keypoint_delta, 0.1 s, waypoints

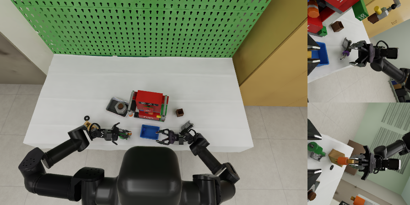R 42 1063 229, -100 7 1, -1 -39 92, 46. L -145 1027 240, 92 39 6, -9 35 -93, 14. Camera 1249, 2 91 42, 100 -2 0

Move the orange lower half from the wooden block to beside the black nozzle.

R480499535517512456492499457 L560496510490507475496516446
